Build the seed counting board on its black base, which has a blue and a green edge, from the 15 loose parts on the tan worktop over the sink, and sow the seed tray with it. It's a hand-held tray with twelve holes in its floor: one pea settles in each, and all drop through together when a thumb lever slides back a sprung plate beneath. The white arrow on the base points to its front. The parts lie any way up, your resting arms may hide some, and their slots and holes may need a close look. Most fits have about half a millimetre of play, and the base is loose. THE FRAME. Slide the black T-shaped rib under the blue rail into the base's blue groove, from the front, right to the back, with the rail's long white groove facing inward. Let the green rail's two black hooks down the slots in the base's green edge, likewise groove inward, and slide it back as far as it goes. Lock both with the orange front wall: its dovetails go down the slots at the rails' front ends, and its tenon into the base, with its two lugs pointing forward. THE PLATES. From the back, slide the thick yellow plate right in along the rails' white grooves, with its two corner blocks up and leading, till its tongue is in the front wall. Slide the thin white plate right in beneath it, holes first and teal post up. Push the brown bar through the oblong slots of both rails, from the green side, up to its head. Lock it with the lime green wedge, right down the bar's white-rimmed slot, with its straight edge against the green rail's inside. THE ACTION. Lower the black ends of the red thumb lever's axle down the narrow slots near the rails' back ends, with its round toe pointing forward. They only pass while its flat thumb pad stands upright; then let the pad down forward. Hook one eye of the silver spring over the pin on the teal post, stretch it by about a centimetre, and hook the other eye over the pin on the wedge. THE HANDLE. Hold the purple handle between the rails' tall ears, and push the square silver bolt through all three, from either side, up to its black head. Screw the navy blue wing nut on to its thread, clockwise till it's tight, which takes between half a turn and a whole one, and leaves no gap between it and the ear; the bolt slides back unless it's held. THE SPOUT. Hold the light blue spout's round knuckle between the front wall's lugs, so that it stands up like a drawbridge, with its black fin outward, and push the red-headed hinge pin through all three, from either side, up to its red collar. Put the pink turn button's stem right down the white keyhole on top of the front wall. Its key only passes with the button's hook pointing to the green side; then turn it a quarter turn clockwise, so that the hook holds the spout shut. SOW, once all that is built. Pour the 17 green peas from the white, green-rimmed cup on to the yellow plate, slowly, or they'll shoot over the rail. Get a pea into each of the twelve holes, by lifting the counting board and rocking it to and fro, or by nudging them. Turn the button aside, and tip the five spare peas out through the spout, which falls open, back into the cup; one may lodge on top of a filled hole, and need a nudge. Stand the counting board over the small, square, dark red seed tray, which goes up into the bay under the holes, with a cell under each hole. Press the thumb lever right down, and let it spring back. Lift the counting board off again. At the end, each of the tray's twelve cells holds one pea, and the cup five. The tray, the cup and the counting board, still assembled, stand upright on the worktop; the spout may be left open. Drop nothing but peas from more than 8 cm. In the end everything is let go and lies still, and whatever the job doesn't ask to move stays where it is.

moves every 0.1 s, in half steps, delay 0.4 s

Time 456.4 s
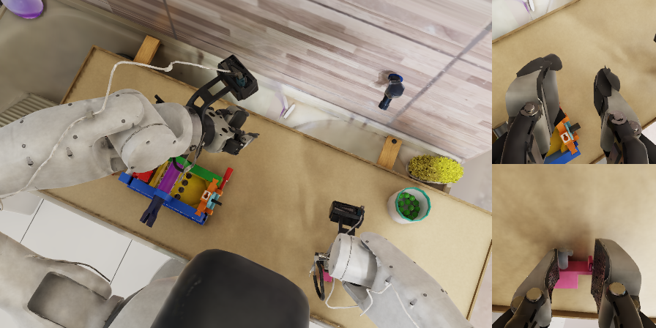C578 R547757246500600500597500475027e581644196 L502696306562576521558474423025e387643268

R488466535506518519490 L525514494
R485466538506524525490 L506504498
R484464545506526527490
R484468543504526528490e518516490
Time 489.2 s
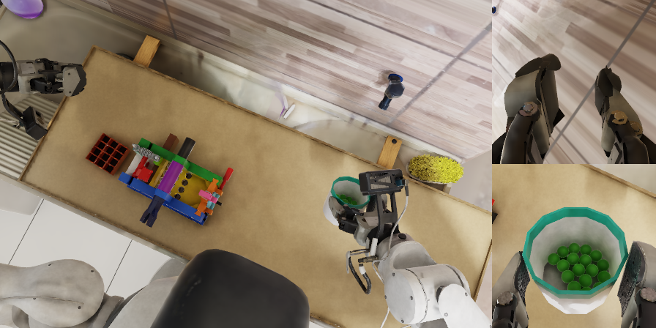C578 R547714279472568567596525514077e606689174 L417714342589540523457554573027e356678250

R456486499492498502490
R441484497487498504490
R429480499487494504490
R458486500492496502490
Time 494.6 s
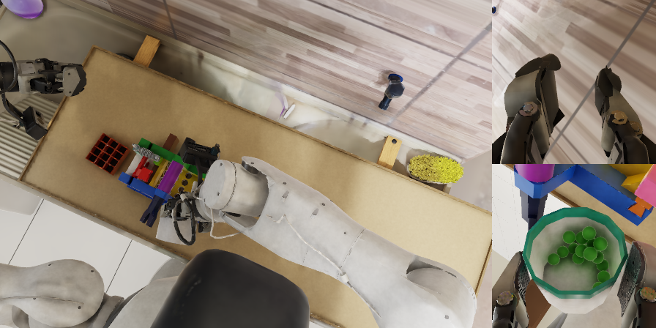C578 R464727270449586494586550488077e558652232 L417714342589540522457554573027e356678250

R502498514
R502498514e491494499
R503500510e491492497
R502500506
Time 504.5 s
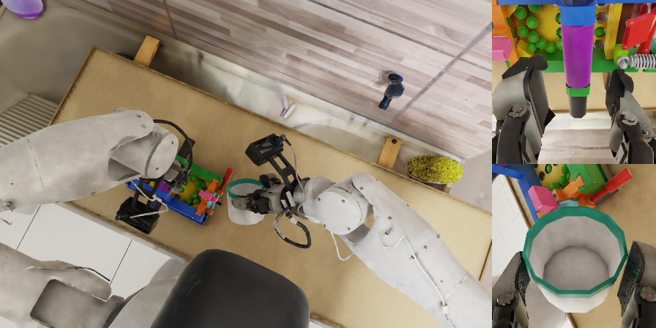C578 R498727281431570517568556547077e588660212 L459726292501600502411500546045e391635261

L497514497e511494501
L499514498e513492500
L498514499
L498512499
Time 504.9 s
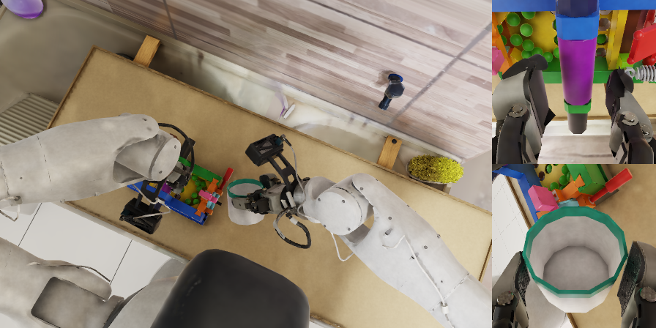C578 R498727281431570517568556547077e588660212 L459732292500600502411500546045e392636263

L499512498
L499510498
L499510496
L499510498
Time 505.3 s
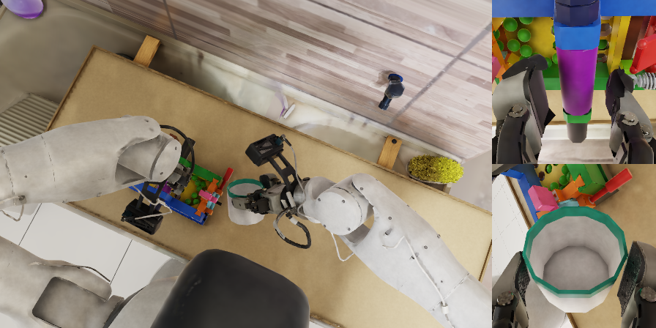C578 R498727281431570517568556547077e588660212 L459735292501600502411500545045e393636263

L499508498
L498504499
L498502499498500501460
L499502498498500501460
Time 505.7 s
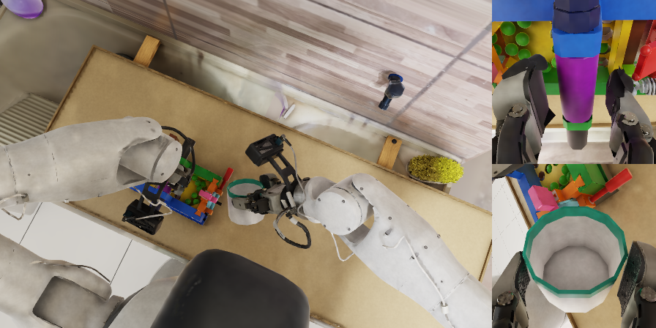C578 R498727281431570517568556547077e588660212 L459737292501600502411500546045e394636264

L499500498500500500467
L498500499500500500471
L499500498500500500471
L500500500500500500471e507494496
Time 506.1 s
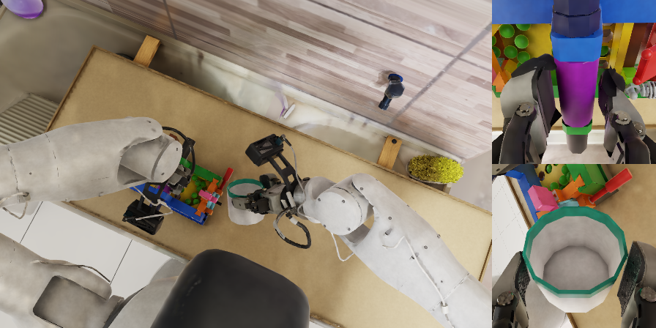C578 R498727281431570517568556547077e588660212 L459737292500600501411500545031e394636265

hold
hold
hold
hold
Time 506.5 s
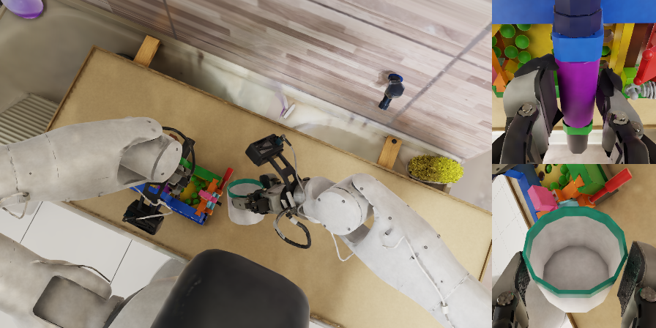C578 R498727281431570517568556547077e588660212 L459737292501600501411500545029e394636265

L500482500
L500464500
L500452527502504499490
L499448559503508497490
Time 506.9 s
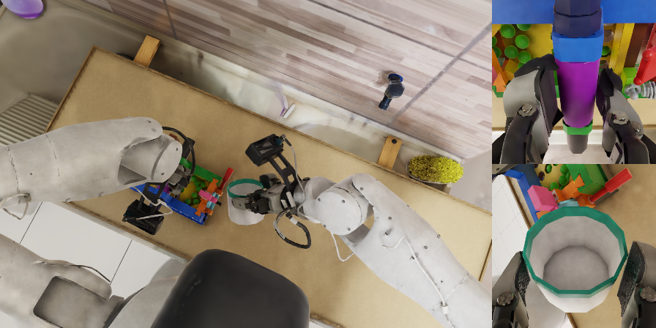C578 R498727281431570517568556547077e588660212 L459737292501600501411500545029e394636264

L498454561503506497490
L498466561503506497490
L494474569504508499490
L495478571504508499490
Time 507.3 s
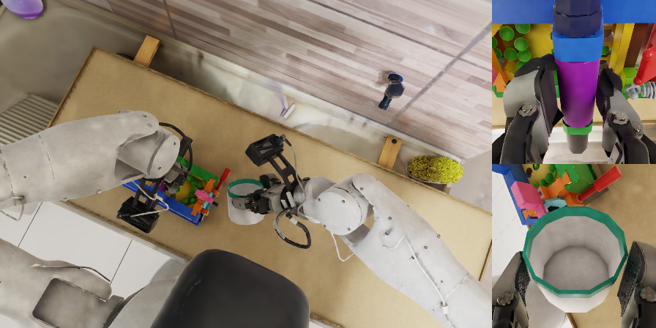C578 R498727281431570517568556547077e588660212 L457732294499600499412500548029e394635262

L495480571501508498490
L493484573501510498490
L493486571502508499490e528498516
L494494569502508499490e533498519
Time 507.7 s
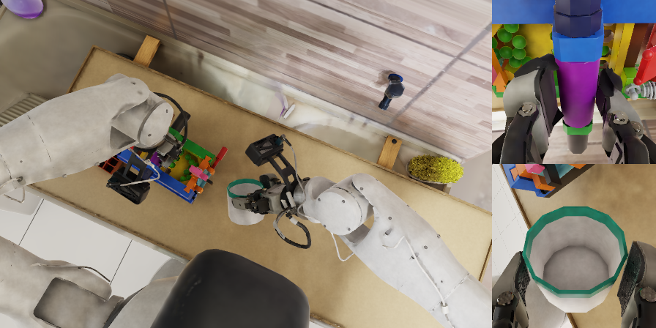C578 R498727281431570517568556547077e588660212 L456726306499600500415499553029e396635263

L491502574502508499490
L491506566502506499490
L499500536
L504494511
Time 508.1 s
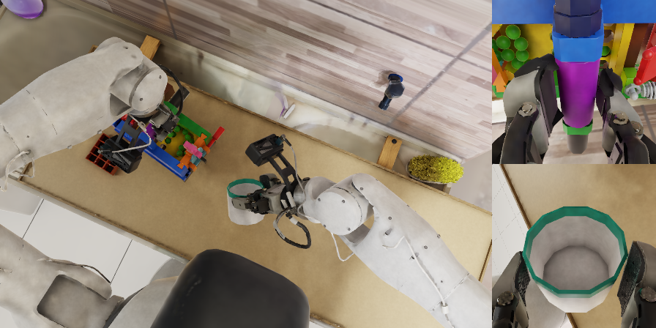C578 R498727281431570517568556547077e588660212 L454724319500600500420500560029e399636268

R490504503516500497490 L506492505
R479510506532498494490 L506492505
R473514500536494495490 L506492505
R475516501537492497490 L506492505e512490492
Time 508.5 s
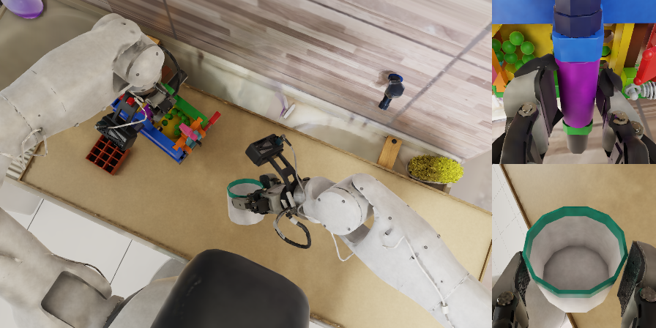C578 R498727281431570517568556547077e588660212 L452726328499600500422499562029e403638272

R477516501535490500490 L506492505e514488491
R475516499534490502490 L500494506
R475518499533488505490 L501498504
R475520499531484507490
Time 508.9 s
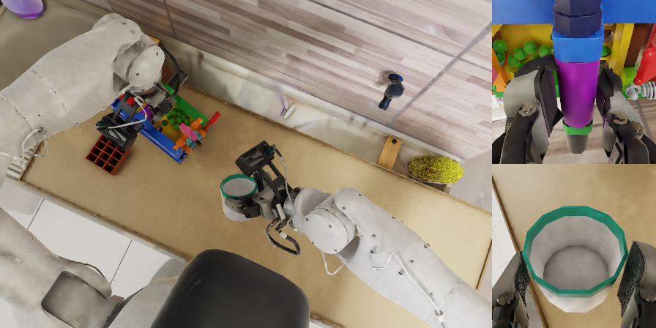C578 R494729283432566532569541560077e588660212 L452726328500600500422500563029e403637272

R477522499530482510490
R477524499530482510490
R477528499528482510490
R477530499527480513490 Le510492493
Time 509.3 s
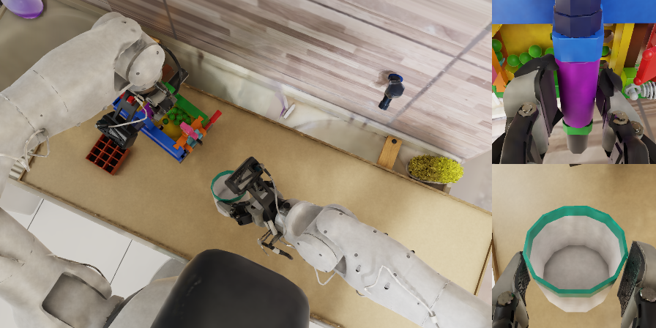C578 R489732285428555543563524574077e589663213 L452725329500600501422499563029e404636271

R482534501521482512490 Le512490492
R486536502514488510490
R490530503511490507490
R492524500508492506490
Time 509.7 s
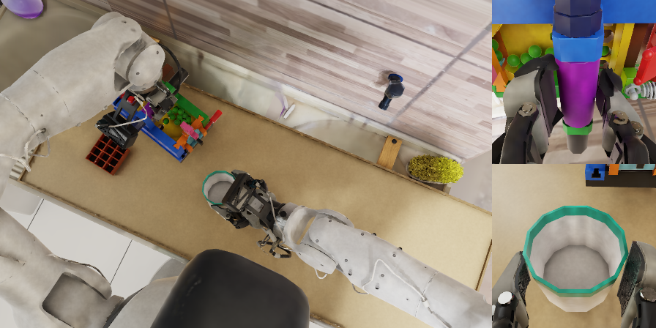C578 R484736285418538544550509586077e590670218 L453725329500600501422500563029e405636271

R494514502505496503490
R498514501
R501512502
R501514502
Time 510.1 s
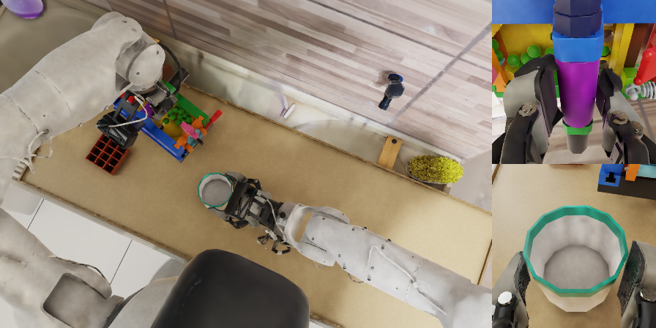C578 R481741285412527539541501591077e590678223 L452725329500600501422499563029e406635271

R498512501
R498512501 Le508492493
R500512500 Le510492493
R500510500
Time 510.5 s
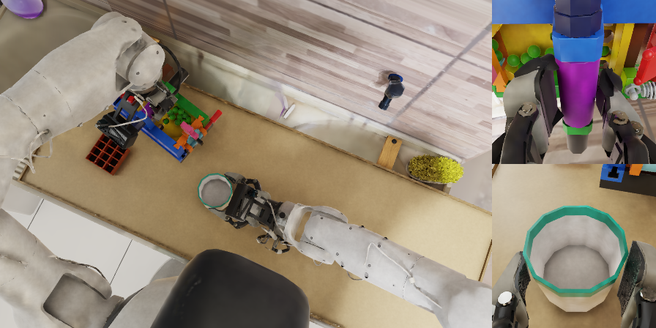C578 R481744285411526539540501592077e589680225 L452725329500600501422500563029e406635270

R498504501
R498502501
Re504508499
hold
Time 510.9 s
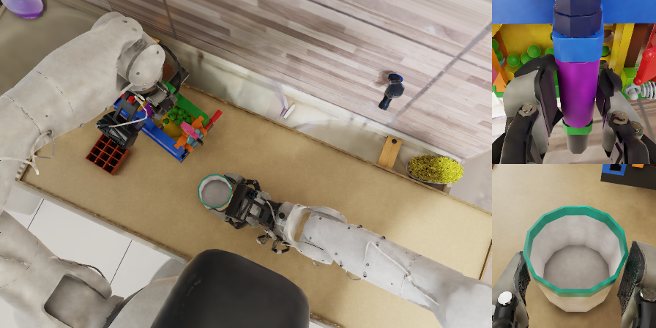C578 R481746285411526539540501592077e589681225 L452725329500600501422499563029e407634270

hold
hold
hold
R501500502500500500518
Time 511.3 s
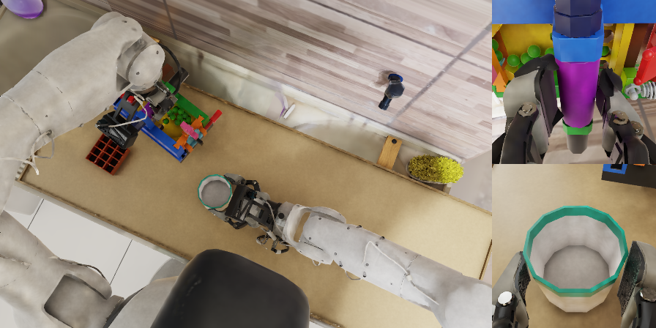C578 R481746285411526538540500592077e589682225 L452725329500600501422500563029e407634270

R501500502500500500518
R500500500500500500515
hold
hold
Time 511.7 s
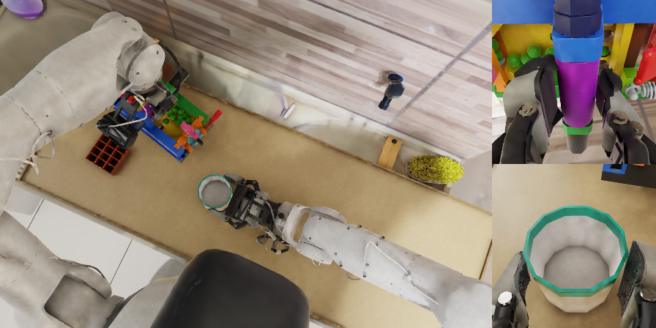C578 R481746285411526539540501592077e589682225 L452725329500600501422500563029e407634270

hold
hold
R526492488
R553484475
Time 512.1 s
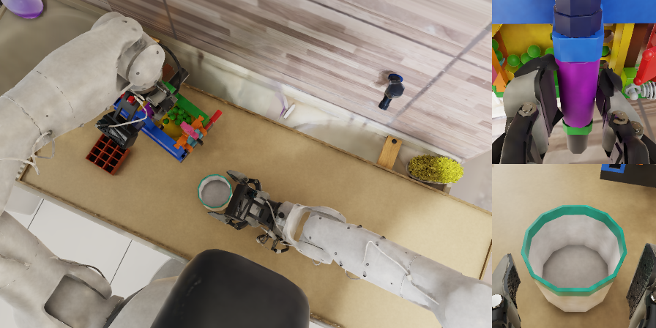C578 R481747286411526539540500592093e590682224 L452725329500600501422500563029e407634270

R549448495501506498460
R529414512503510495460
R501400537504516493460
R486408557503520489479
R469418564501520489491
R465424569498520492500e463462528
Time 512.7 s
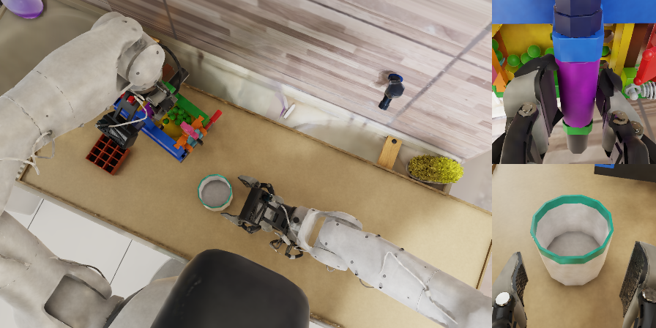C578 R489740284413527540542501591071e594678217 L452725329500600501422500563029e407634270

R470458551496514495500e471482530
R480484531499508498500
R487504519
R491504517498504501500
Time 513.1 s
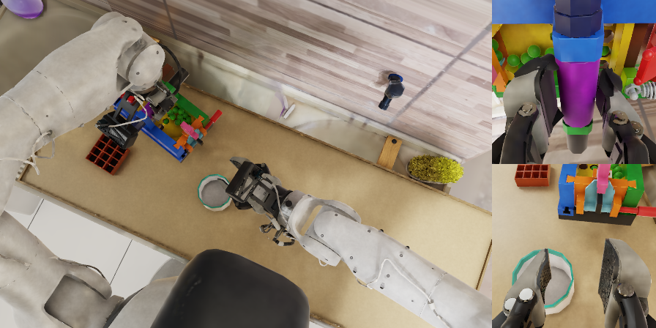C578 R486723295422533553556499583041e590668216 L452725329500600501422500563029e407634270

R493502517496504499500
R493502512
R493500512498502501500
R493502512498504501500
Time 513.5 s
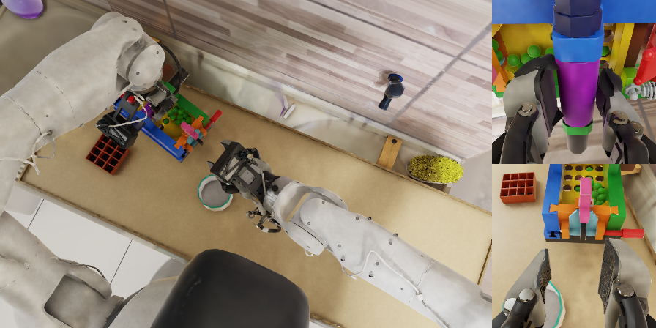C578 R482720302426535557560499580041e586666221 L452725329500600501422500563029e407634270

R493502512
R495502506
hold
hold
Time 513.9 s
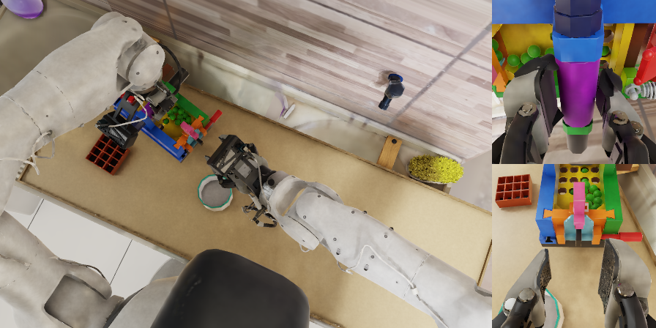C578 R481720304427536557562500579041e584666223 L452725329500600501422500563029e407634270

hold
L498500501491500492490
L497500503483500486490
L494502506481500485490
L495504506478500484490
L499502502486500490490
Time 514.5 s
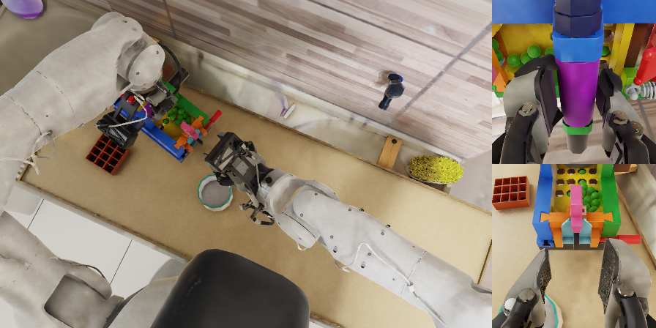C578 R480720305427537558562500578041e583666224 L453725329501600500422501563029e407635270

L501504502e507500502
Le510494497
hold
L497500497512498490490
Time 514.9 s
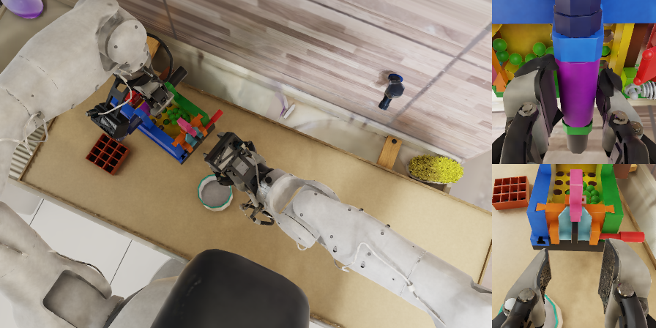C578 R480720305427537558562500578041e583666224 L452725330511598487423517562029e404639274

L494500494525496480490
L495498489515498487490
L499498490
hold
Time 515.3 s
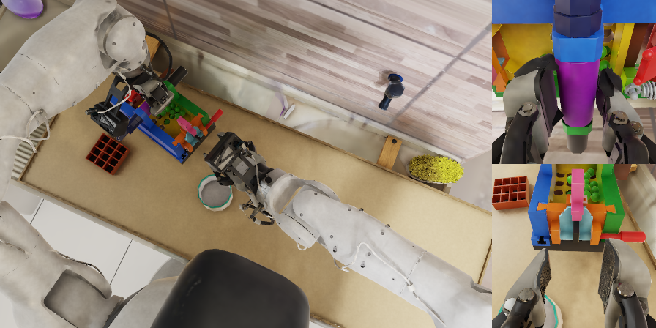C578 R480720305427537558562500578041e583666224 L452725330513598488424518562029e404639274

hold
hold
hold
L505500496510500512490
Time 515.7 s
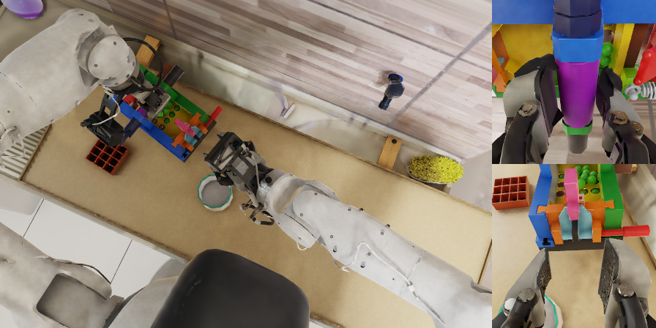C578 R480720305427537558562500578041e583666224 L451725329520598497424518563029e397638269

L506500494520498525490
L510498491525500532490
L510498491523500533490
L510500493523500533490
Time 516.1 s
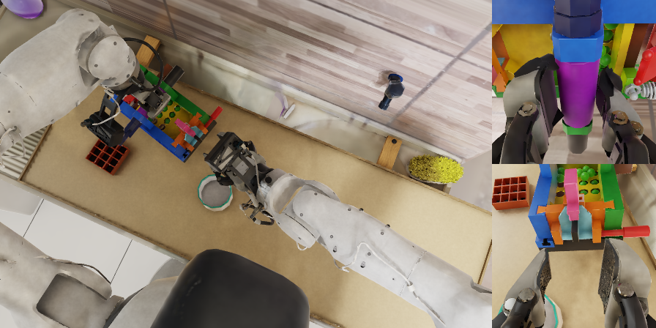C578 R480720305427537558562500578041e583666224 L451725329519598498424516563029e398637268

L509500495522500531490
L505500496515502521490
L500500500505502509490
L497500503
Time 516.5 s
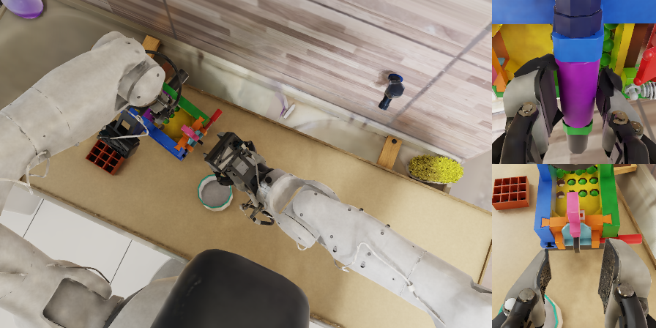C578 R480720305427537558562500578041e583666224 L453725328497599514422489562029e408630264

L495498504
L495500504
L497500505
L497500503
